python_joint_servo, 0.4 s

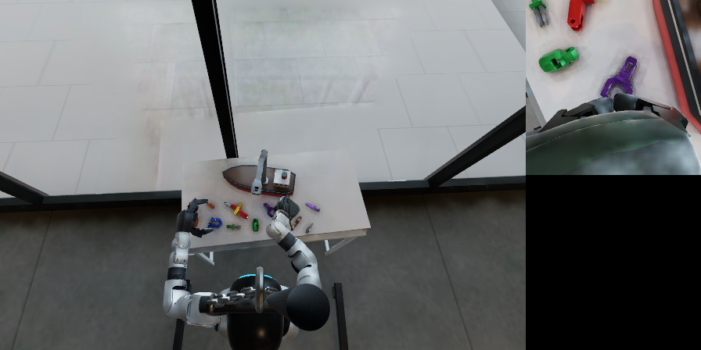R joints -45 -14 40 14 -17 80 -3, 347 -85 43, 10 44 -89, 92 -38 -9, 0, tips -27 84 127, -20 84 124, -57 44 58. L joints -5 39 -2 9 -6 -9 1, 312 179 132, 29 -91 -28, 91 17 37, 94, tips 32 22 120, 31 130 126, 50 34 46. Camera 26 -8 1100, 42 -2 -91, -2 -100 1
right.servo_j([-0.793, -0.239, 0.697, 0.251, -0.305, 1.399, -0.049])
right.gripper.move(0.000)
right.move_thumb(-0.027, 0.084, 0.127)
right.move_index(-0.020, 0.084, 0.124)
right.move_middle(-0.057, 0.044, 0.058)
left.servo_j([-0.088, 0.676, -0.026, 0.149, -0.099, -0.157, 0.022])
left.gripper.move(0.094)
left.move_thumb(0.032, 0.022, 0.120)
left.move_index(0.031, 0.130, 0.126)
left.move_middle(0.050, 0.034, 0.046)

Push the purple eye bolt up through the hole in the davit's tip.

right.servo_j([-0.792, -0.243, 0.688, 0.244, -0.315, 1.393, -0.053])
